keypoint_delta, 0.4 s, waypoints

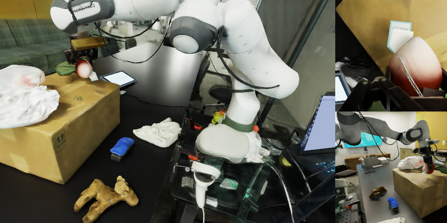R -363 298 783, -7 97 24, -70 12 -70, 67. Camera 647, 8 52 85, 99 -16 0

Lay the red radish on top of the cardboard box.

R457515475477504475530496533
